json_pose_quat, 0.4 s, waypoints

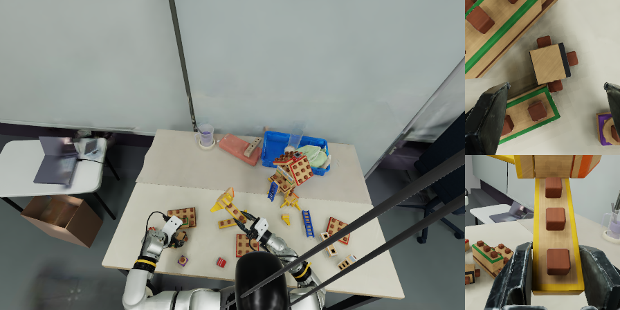R 296 36 208, 61 79 4, 78 -61 12, 31. L 264 285 68, 41 -29 -86, -57 -82 0, 66. Camera -103 78 1016, 66 -1 -75, 2 -100 3
{"right": {"position": [0.296, 0.036, 0.208], "rotation": [0.276, -0.601, -0.342, -0.667], "gripper": 0.031}, "left": {"position": [0.264, 0.285, 0.068], "rotation": [0.079, 0.922, -0.287, 0.248], "gripper": 0.066}}

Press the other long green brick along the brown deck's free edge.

{"right": {"gripper": 0.000}, "left": {"position": [0.274, 0.277, 0.036], "rotation": [0.080, 0.923, -0.283, 0.248], "gripper": 0.067}}
